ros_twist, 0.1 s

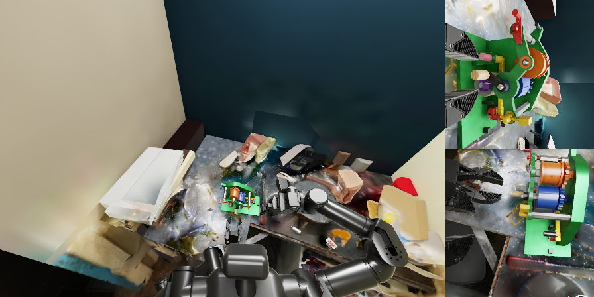R 343 -155 268, 16 30 -94, -9 -94 -32, 30. L 380 0 109, 96 -16 -25, -17 -98 -3, 40. Camera -75 76 1192, 70 -1 -71, -2 -100 0

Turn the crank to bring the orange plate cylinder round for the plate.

right_twist: {linear: {x: 0.000, y: 0.000, z: 0.000}, angular: {x: 0.00, y: 0.00, z: 0.00}}
right_gripper: {position: 0.031}
left_twist: {linear: {x: -0.002, y: -0.001, z: 0.005}, angular: {x: -0.06, y: 0.02, z: 0.05}}
left_gripper: {position: 0.041}
